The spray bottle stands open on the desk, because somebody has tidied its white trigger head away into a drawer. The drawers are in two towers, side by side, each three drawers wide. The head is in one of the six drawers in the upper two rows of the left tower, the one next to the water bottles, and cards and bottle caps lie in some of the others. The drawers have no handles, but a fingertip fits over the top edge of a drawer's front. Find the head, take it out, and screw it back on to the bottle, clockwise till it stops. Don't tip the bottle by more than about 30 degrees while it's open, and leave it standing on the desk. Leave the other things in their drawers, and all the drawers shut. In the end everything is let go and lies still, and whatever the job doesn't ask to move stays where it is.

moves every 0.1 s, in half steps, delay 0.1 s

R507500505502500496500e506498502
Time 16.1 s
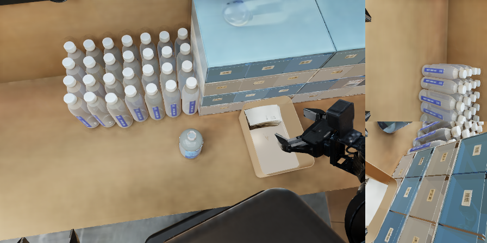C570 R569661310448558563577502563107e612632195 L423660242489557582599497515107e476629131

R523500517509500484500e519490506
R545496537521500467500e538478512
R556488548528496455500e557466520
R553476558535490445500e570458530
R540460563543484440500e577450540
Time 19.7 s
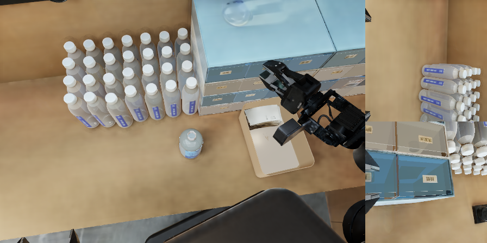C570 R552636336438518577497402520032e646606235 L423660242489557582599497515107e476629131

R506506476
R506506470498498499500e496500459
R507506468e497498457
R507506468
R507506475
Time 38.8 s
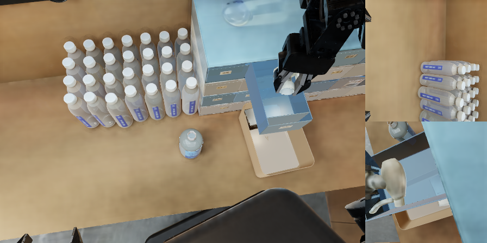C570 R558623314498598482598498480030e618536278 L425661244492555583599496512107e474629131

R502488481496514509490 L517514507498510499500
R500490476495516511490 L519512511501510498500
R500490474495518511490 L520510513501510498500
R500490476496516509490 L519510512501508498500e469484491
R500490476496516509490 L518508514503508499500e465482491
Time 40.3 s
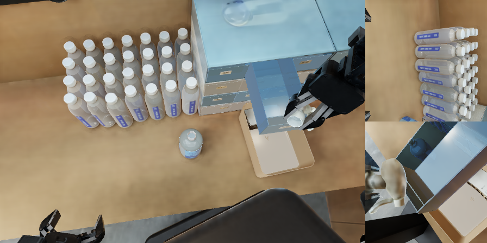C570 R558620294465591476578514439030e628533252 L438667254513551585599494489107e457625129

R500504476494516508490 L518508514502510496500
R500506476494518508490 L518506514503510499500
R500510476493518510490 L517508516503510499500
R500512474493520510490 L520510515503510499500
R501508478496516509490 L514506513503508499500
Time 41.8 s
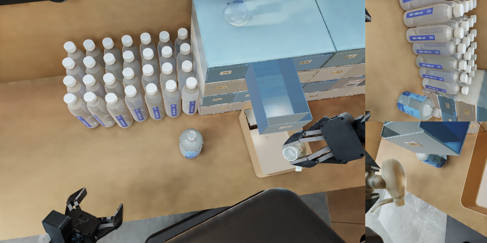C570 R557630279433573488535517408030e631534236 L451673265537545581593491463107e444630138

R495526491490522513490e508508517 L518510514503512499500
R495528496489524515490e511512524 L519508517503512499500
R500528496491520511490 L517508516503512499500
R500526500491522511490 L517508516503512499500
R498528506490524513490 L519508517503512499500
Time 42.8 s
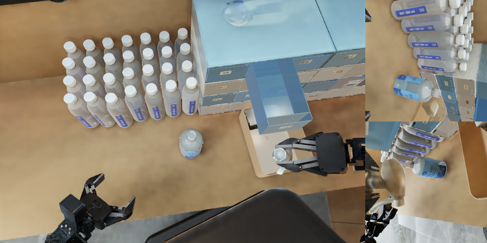C570 R555642282417556510492506400030e638544244 L460677272555539574582491444107e438636148

R496512524493516510490e510522528 L517508516502510501500
R496514524494516508490 L519508517503510499500
R497512516495512507490 L514506513503508499500
R498504519492510503490 L514506513503508499500
R499496528488510503490 L518506514503508499500
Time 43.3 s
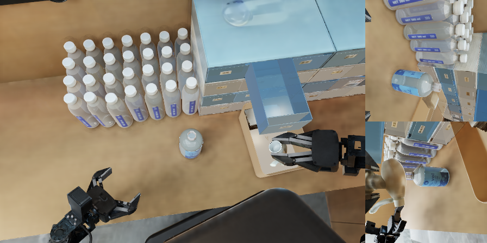C570 R554644287415550518479499402030e641549248 L464679275561537570578491437107e436639153

R497494527486510503490 L519508517503508499500
R499496528487510501490 L519508517503508499500
R497498516493506501490 L512504512503506499500
R497498516493506501490 L512504512503506499500
R498498525488510502490 L514506513503508499500
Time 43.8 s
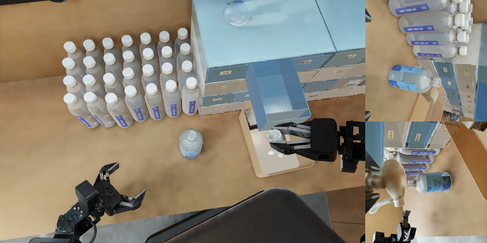C570 R554643293416550520470489405030e640549250 L468681278566535567573492432107e436642158

R499496528487510501490 L517506516503508499500
R497494527487510501490 L517508516503508499500
R498496519493506501490 L514506513
R498496519493506501490 L514506513502506501500
R500498526488510502490e493494517 L518506514502508501500
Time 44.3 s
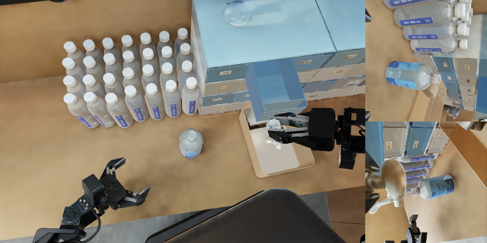C570 R554641300417551522462478410030e640548251 L472683281570534563569492428107e436645163

R498496530488510502490e492494518 L519506517503508499500
R500498526487508501490 L517506516503508499500
R500498520491506501490 L514506513501506498500
R499498522491508501490 L513504514503506499500
R498498525488510502490 L515506515503506499500
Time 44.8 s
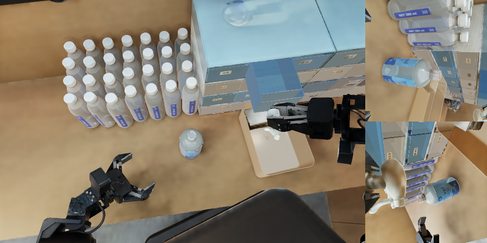C570 R554640306418552524455469416030e639547254 L476684284574533559564493424107e436647168

R496496529488508503490 L519508517503508499500
R498496530488510503490 L520508515503508499500
R499498523491508501490 L514504513503506499500
R499496522491506501490 L514504513503506499500
R500496526488510502490 L515508515503508499500
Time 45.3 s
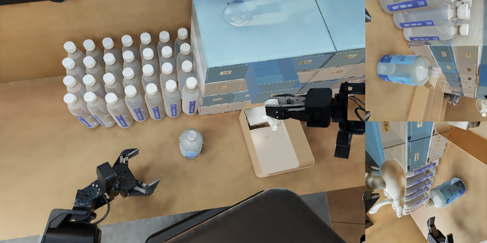C570 R553639313419553526449459424030e638548256 L480686287578531555559494420107e437650173

R498496530488510502490 L519508517503508499500
R498496530488510502490 L519508517503508499500
R499496523491508501490 L515504511501506498500
R499498522491508501490 L512504512500506500500
R498498525488508502490 L516506513502508501500
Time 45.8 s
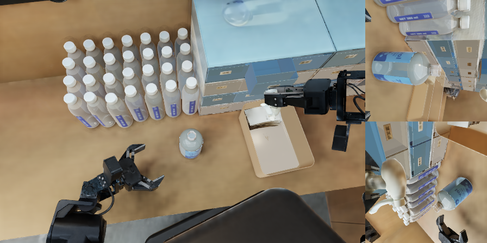C570 R553638319420554527444450434030e638549258 L484688290581529550554494416107e439652179

R498496530488510502490 L519508517503508499500
R499496532488510502490 L519508517503508499500
R499498523491508501490 L512506512503506499500
R499498523491508501490 L512504512503506499500
R498496525488510502490 L516508513503508499500
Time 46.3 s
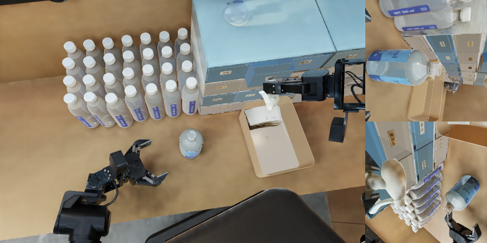C570 R553637325422556528439443445030e638550261 L487690293585528546549495413107e440653185

R499496532488510502490 L519506517503508499500
R500496530488510502490 L519508517503508499500
R500498524491508501490 L514506513502506501500
R498500519 L514506513503510499500
R497502518 L517506512503516497500
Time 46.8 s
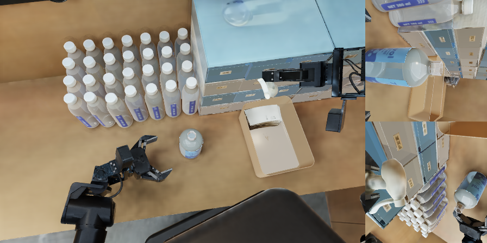C570 R552636332423557529436437455030e638552264 L491692296588526540542497410107e442654192

R497502512 L514504513503516497500
R500502504e495496507 L509502510504516500500
R502500505e494492504 L507502509505516498500
R502500505 L507502509505518498500
R501498494499502502490 L504500506503510499500
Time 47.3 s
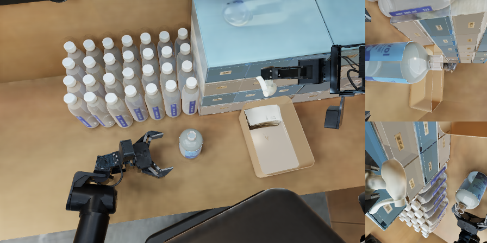C570 R552636333423558528436437456030e638552265 L494693298593523527528499404107e443654201

R502494481497504503490 L501498507
R502494470494502504490
R501496468494502504490
R500496470494502504490 Le488494503
R501498478 Le486494503
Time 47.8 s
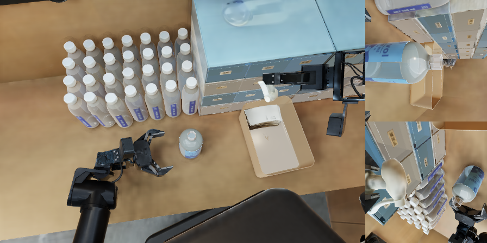C570 R552635328422556528437434460030e637549262 L495693299594522525526500403107e444654204

R499492482494502504490
R494488478493502506490
R493488475493502506490
R492490477494502504490
R493490480494502504490
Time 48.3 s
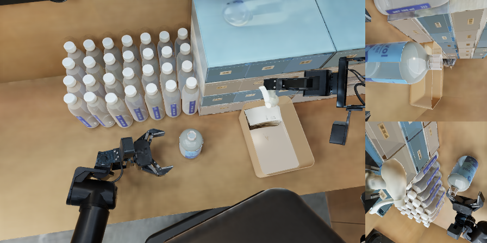C570 R551633323421554527439429464030e637547259 L495693299594523525525500403107e442653204

R495490481494502504490
R496494483
R495492487495500502490
R494490489
R493490491497500503490
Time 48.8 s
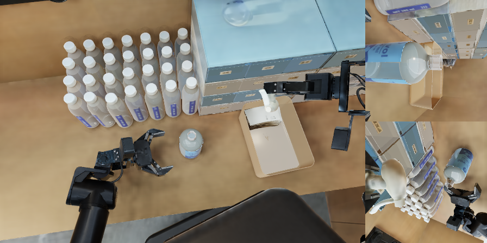C570 R550630319420554526440426469030e636545257 L495693299594523525526500403107e442653204

R493492491
R493492491497500503490 Le488496502
R495492491 Le488494502
R495494491497500501490
R495494491
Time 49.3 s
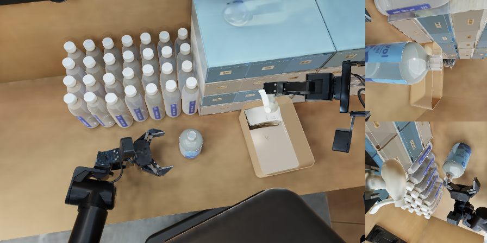C570 R549628318419553526442424471030e636544255 L495693299594523525526500403107e441652205

R495494491497500501490
R495494491497500503490
R495494491
R495494491497500501490
R495494491497500501490
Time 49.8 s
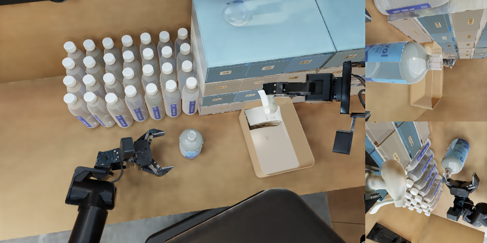C570 R548627316418552525443423473030e636543254 L495693299594523525525500403107e441652205

R494494493497500501490
R494494493497500503490
R496496494
R498498495
R500500496
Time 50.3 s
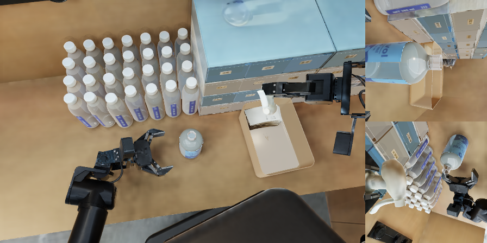C570 R547626316418551525444421474030e636543254 L495693299594523525526500403107e441652205

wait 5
L511504505500496500500e505502498
L538512514500486500500e521510492
L571518522498478499500e539518484
L589520521499476497500e552522481
L579514519499476497500e549520482
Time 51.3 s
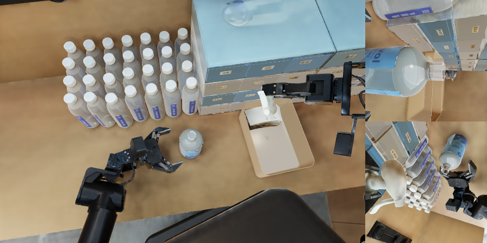C570 R547626315417551524444421474030e636542253 L503695304590523537538501407107e445654203

L552508510499484497500e533512484
L524502500e515506491
L508502497
L503502497
hold
